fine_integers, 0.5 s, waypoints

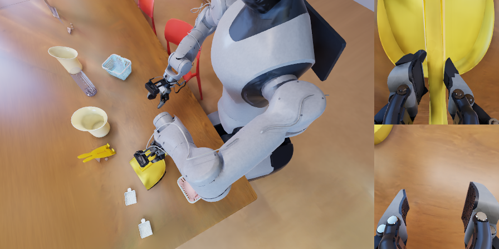R 375 -132 152, 67 36 -64, 47 -88 0, 69. L 432 139 91, 39 18 -90, 39 -92 -1, 20. Camera 335 412 969, -11 -42 -90, -97 25 0
37470,-13218,15164,-25944,-6447,-12058,6883,43161,13879,9080,-29140,-5915,-6523,1967

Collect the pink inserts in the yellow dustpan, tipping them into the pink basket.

37467,-13205,15183,-25957,-6443,-12068,7018,43893,14303,4777,-29550,-5681,-5426,0
